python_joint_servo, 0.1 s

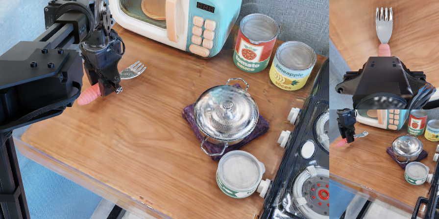R joints 27 24 4 3 61 45, 327 167 44, -2 0 -100, -34 -94 1, 21. Camera 27 -126 582, 48 28 -83, 50 -86 0
arm.servo_j([0.466, 0.422, 0.070, 0.044, 1.069, 0.785])
arm.gripper.move(0.021)

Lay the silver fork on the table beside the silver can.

arm.servo_j([0.447, 0.387, 0.119, 0.048, 1.051, 0.901])
arm.gripper.move(0.000)
